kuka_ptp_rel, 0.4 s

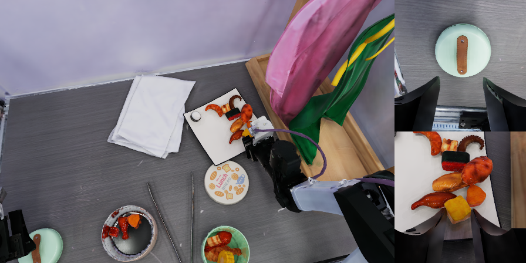R joints 10 107 33 56 2 -12, 434 -238 41, 93 15 -33, 22 -95 21, 34. L joints 25 83 61 -52 7 22, 250 418 102, 29 1 -96, 5 -100 1, 57. Camera 147 2 769, 42 -10 -90, -22 -98 0

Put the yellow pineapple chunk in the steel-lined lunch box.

R: PTP_REL {A1 3.99, A2 -15.46, A3 1.04, A4 -22.08, A5 3.25, A6 0.80}
R: GRIP(0.0)
L: GRIP(57.6)
